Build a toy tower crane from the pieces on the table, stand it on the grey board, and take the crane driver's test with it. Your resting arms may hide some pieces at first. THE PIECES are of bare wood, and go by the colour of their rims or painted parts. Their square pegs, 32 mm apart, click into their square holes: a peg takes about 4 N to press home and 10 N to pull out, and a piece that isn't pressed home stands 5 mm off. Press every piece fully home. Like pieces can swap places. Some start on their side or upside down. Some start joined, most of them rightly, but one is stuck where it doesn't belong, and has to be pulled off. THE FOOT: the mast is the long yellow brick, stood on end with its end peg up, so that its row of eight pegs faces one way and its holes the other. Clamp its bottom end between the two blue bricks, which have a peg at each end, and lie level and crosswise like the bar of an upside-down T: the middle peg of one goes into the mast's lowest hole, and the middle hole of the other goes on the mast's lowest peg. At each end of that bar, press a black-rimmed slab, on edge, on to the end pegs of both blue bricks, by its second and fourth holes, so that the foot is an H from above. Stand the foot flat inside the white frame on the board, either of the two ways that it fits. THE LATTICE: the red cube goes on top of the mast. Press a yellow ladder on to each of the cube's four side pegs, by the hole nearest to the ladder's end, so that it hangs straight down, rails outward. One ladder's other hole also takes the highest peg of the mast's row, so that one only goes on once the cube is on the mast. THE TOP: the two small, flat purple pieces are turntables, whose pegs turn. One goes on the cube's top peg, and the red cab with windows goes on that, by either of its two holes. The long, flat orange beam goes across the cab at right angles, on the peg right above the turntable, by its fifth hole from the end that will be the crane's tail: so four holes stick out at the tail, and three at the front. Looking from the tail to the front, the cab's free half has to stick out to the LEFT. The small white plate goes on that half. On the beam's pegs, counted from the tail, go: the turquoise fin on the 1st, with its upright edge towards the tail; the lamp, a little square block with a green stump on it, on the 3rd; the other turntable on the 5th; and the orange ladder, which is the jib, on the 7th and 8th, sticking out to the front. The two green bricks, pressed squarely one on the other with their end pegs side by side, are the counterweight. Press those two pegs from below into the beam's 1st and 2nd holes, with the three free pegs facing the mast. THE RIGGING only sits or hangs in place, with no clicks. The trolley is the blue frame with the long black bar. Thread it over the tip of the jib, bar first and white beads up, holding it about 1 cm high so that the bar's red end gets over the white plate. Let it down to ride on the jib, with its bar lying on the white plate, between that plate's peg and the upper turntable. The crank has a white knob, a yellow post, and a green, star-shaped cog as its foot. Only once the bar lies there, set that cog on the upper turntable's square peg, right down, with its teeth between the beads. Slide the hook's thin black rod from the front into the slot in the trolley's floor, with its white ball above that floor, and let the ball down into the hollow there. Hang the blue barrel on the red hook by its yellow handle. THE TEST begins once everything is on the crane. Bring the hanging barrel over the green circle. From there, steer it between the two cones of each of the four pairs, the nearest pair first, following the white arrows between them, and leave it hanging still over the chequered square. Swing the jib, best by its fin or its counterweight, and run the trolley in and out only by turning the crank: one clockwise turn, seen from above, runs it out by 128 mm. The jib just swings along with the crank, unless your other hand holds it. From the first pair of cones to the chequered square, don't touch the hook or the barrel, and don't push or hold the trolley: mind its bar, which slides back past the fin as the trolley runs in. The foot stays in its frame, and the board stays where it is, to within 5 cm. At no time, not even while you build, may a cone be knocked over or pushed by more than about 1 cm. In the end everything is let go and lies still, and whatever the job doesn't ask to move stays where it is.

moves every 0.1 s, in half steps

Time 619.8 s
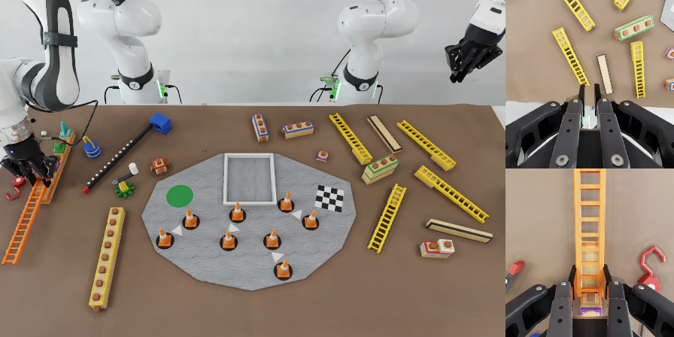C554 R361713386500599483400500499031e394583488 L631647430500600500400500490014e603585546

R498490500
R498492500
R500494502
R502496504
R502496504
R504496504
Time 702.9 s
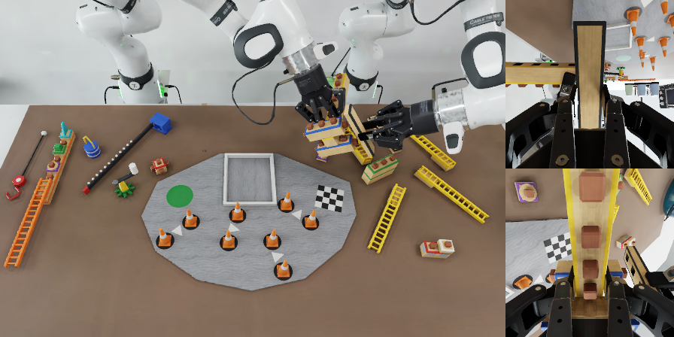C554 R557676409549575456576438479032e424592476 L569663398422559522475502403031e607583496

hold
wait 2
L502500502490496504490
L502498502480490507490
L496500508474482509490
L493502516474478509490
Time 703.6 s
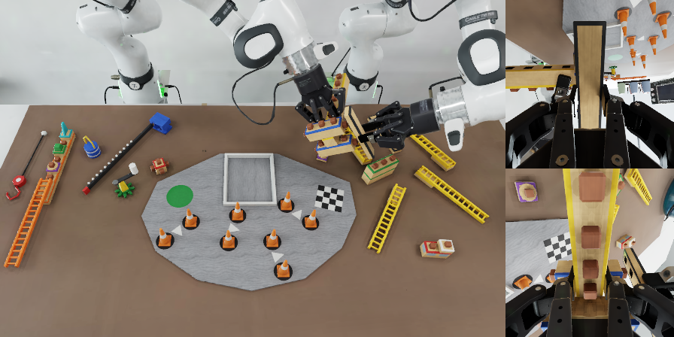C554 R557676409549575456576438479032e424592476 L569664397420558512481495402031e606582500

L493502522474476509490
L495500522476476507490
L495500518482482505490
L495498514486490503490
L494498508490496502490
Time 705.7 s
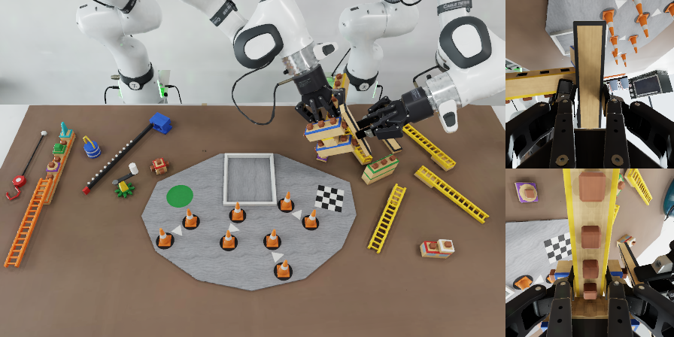C554 R557676409549575456576438479032e425592476 L568666401418557494495483402031e603580514

L490494498
L492498496
L492500496
L492500496
L492500496
L492500496
L492500496
L492500496
L494500496
L494502496
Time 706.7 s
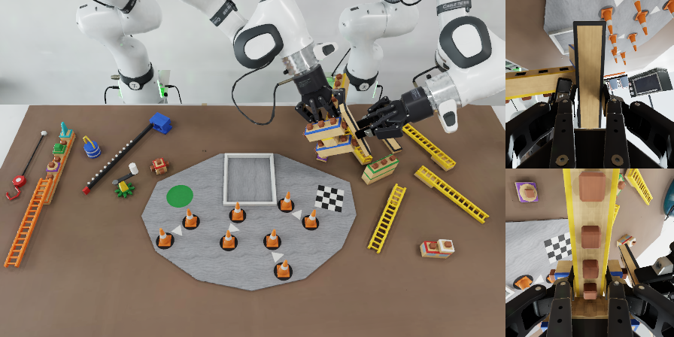C554 R557676409549575456576438479032e424592476 L567665400418556493495481402031e603580514

L496502498
L496502498
L496500494
R504496500 L494498492
R504496500 L494500488
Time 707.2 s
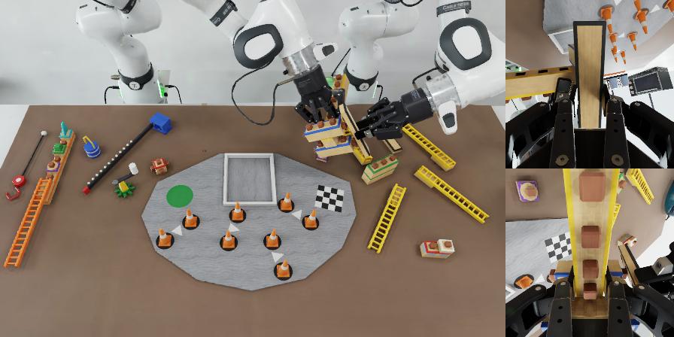C554 R557676409549575455576438479032e424592476 L567665400417556494495481402031e603580513

R504496500 L497502486
R504496502 L493498484
R504496502 L491494486
R504496502 L491498486504504498490
R504496502 L492502488506508498490
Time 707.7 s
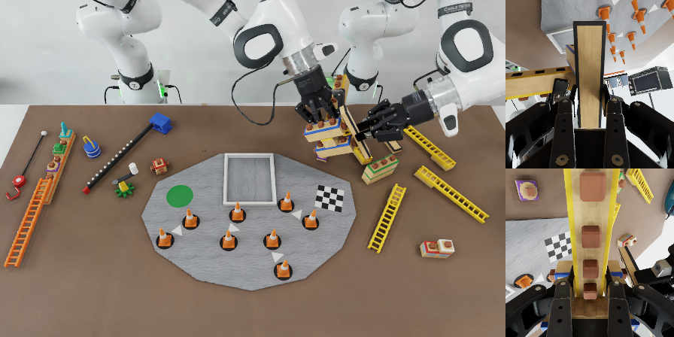C554 R557676408548575455576438479032e424592476 L567665398417555494495481402031e604580511

R504498502 L490502492510514496490
R504498504 L490500494514518495490
R506498504 L494504498516522493490
R506498506 L496506500518524491490
R504502506 L502508498518522489490
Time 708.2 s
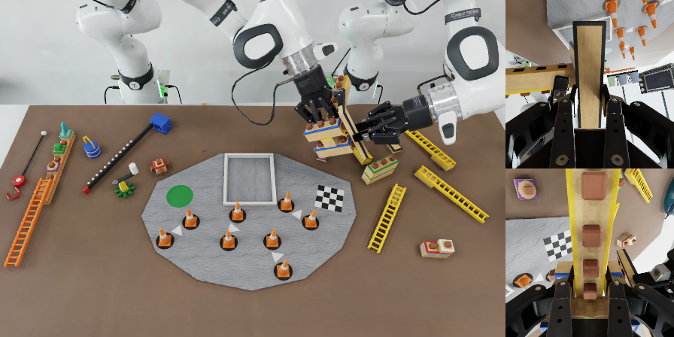C554 R557676408549575455575438479033e424592476 L566664398416554505485486402031e605581504

R504502506 L500506500518522489490
R504502506 L502508502519522487490
R504502506 L502510504517522487490
R504502506 L504510506517520487490
R504502506 L506510508515516487490
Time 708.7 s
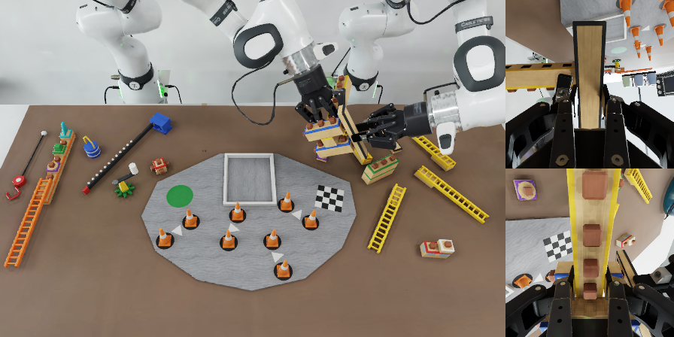C554 R557675408549575455575438479032e424592476 L565665398418554518474494404031e607583496

R502502504 L506510508510512488490
R502502502 L506508510508508488490
L506508508506506488490
L508508508506504488490
L506508508504504488490
L506508508504504488490
L506508508504504488490
L506508508504504488490
L506508508504504488490
L506508508504504488490
R508492500 L496514512504504488490
R516484501 L483522515504504488490
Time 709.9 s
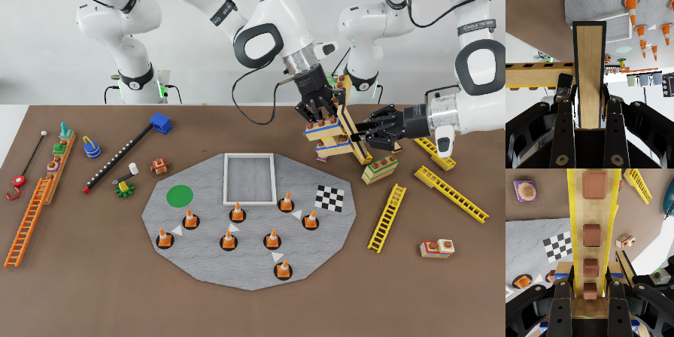C554 R557675409549575455576438479032e424592476 L565665398419554522472496404031e607583494

R522474499 L475526519506504490490
R528466497 L465532521506504492490
R530462497 L463534521504500494490
R534460495 L461534523502498496490
R534458493498496494490 L461532521500496492490
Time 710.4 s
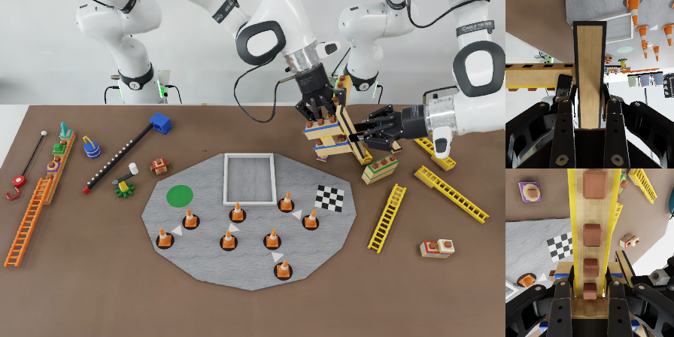C554 R557676409546577455577441477032e425591476 L564666399418554522472496404031e607583494

R536456493498496492490 L461530521498494488490
R536454493498496492490 L463526519499496484490
R538450493498496492490 L463522521499498482490
R538450493498494490490 L465520521503504482490
R540450496498494490490 L465522523509508482490
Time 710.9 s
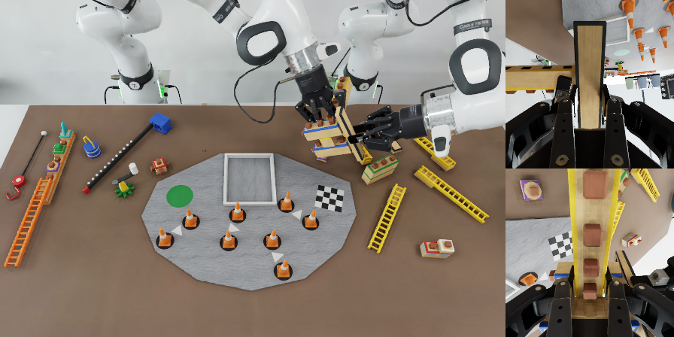C554 R556676409545577455578441477032e425592476 L564666398419556520473494404031e606583495

R540452498498494490490 L467524525511510486490
R540452498496494490490 L467524525512512492490
R540452498496494490490 L467524525512508496490
R540452498496494490490 L467524525512506500490
R540452498496494490490 L467524525510504500490
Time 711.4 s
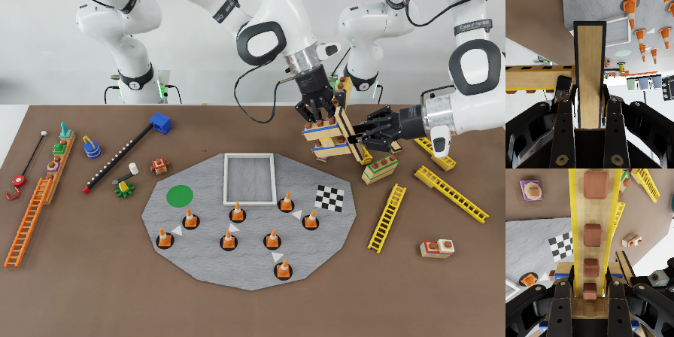C554 R557677409545577455578441476032e425592476 L564667398420556521472495404031e606583495

R540452498496494490490 L467522525506500498490
R540450496496494490490 L467520525506502496490
R540450496496494490490 L467520525506502494490
R540450496496494490490 L467520525506502494490
R540450496496494490490 L467520525506502494490
R538450495496494490490 L467520525506502494490
R538450495496494490490 L467520525506502494490
R538450495496494490490 L467520525506502494490
R538450495496494490490 L467520525506502494490
R538450495496494490490 L467520525506502494490
R538450495496494490490 L467520525506502494490
R538450495496494490490 L467520525506502494490
R538450495496494490490 L467520525506502494490
R532458497496494490490 L475514521506502494490
R524468499496494490490 L485506517506502494490
R516476499496494490490 L494500512506502494490
R510484500496494490490 L502494508506502494490
R502492502496494492490 L508488504506502492490
R494502502496496492490 L512484502506502492490
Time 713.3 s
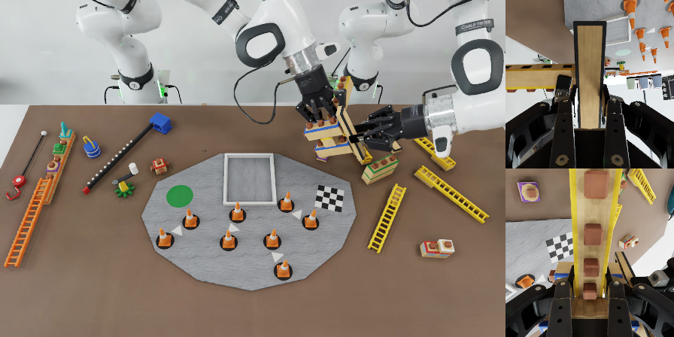C554 R557676409548576456577439478032e425592476 L565666398420556521472495404031e606583495

R492504502498498494490 L510488502506502492490
R490504504 L508492502506502492490
R488506506 L508494504506502492490
R488506506 L508494504506502492490
R488506506 L508494504506502492490
R488506506 L508494504506502492490
R488506506 L508494502506502492490
R488506506 L506494502506502492490
R488506506 L506494502506502492490
R488506506 L506494502506502492490
R488506506 L506494502506502492490
R488506506 L506494502506502492490
R484508505 L510492502506502492490
R482512507 L514490501506502492490
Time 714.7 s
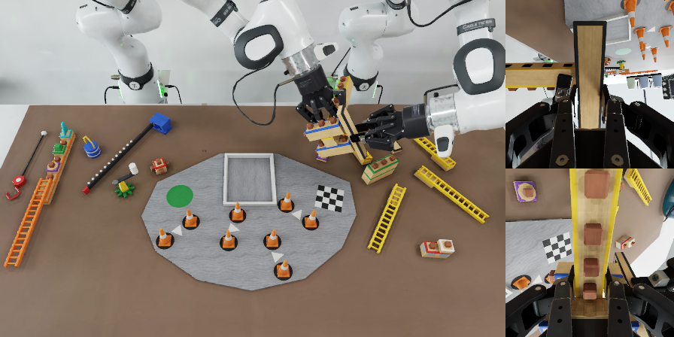C554 R558676409550575456576438480032e425592476 L565665398419555521472496404031e607583494

R478514507 L516488501504502492490
R474516509 L520484499504502492490
R474518507 L520486499504502490490
R472518507 L518486497504502490490
R472518507 L518488497504502490490
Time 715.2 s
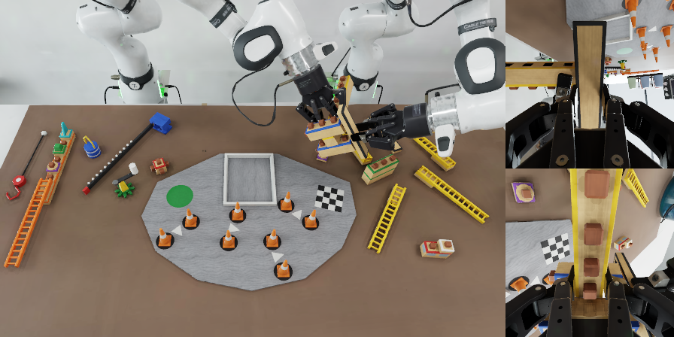C554 R558676409551574456575437481032e425592476 L565665398420555522471496404031e607583494

R470518507 L518488497504500492490
R470520507 L518490497504500492490
R470520507 L518490497504500492490
R470518505500504504490 L516488495502500492490
R468518501500506506490 L514490493500498494490
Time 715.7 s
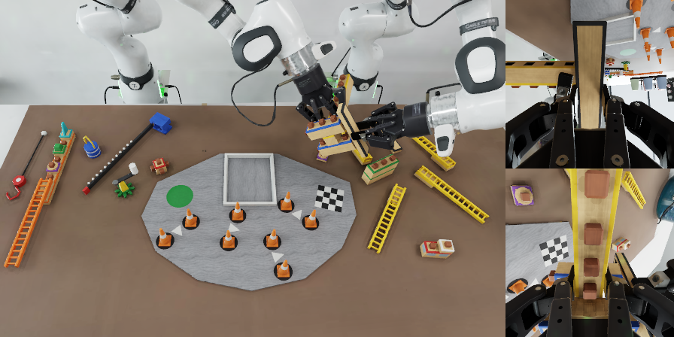C554 R558675410553573457574435481032e424592476 L565664399421556524469498405031e607583494

R468520499500506508490 L514492491
R470522499502506508490 L516494489
R472522499502506508490 L518494489500496496490
R474518499502506506490 L516496491
R484502491 L508504498
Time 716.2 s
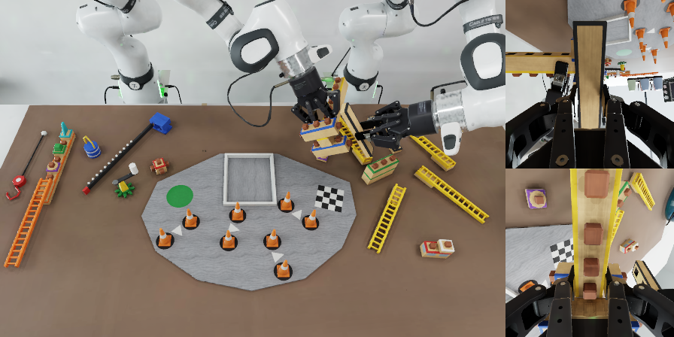C554 R555680412550575457576438480032e424591477 L567662397421557522471498404031e607584494

R491486486 L504512508
R497482484 L502514510
R500484490 L500510508
R504492494 L500506508
R506498498 L500504508
